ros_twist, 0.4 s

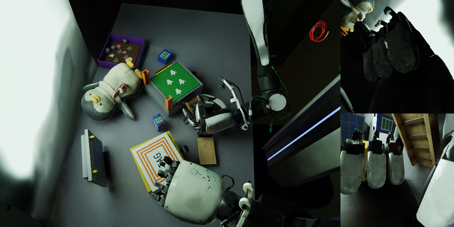R 385 18 41, 46 -50 -73, -75 -66 -1, 57, tips 40 113 71, 44 31 77, 24 75 5, 38 73 -10, 51 70 -25. L 437 282 188, 8 -74 -67, 93 -19 31, 36, tips 34 -100 76, 37 -38 78, 22 -73 12, 37 -72 -1, 51 -71 -14. Camera 461 380 678, 1 -46 -89, -100 -2 0

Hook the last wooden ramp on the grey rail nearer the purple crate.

right_twist: {linear: {x: -0.004, y: 0.000, z: -0.003}, angular: {x: 0.00, y: 0.00, z: 0.01}}
right_gripper: {position: 0.065}
right_thumb: {thumb_x: 0.000, thumb_y: 0.003, thumb_z: 0.000}
right_index: {index_x: 0.000, index_y: -0.003, index_z: 0.000}
right_middle: {middle_x: 0.000, middle_y: 0.000, middle_z: 0.000}
right_ring: {ring_x: 0.000, ring_y: 0.000, ring_z: 0.000}
right_little: {little_x: 0.000, little_y: 0.000, little_z: 0.000}
left_twist: {linear: {x: 0.000, y: 0.000, z: 0.000}, angular: {x: 0.00, y: 0.00, z: 0.00}}
left_gripper: {position: 0.040}
left_thumb: {thumb_x: 0.000, thumb_y: 0.000, thumb_z: 0.000}
left_index: {index_x: 0.000, index_y: 0.000, index_z: 0.000}
left_middle: {middle_x: 0.000, middle_y: 0.000, middle_z: 0.000}
left_ring: {ring_x: 0.000, ring_y: 0.000, ring_z: 0.000}
left_little: {little_x: 0.000, little_y: 0.000, little_z: 0.000}
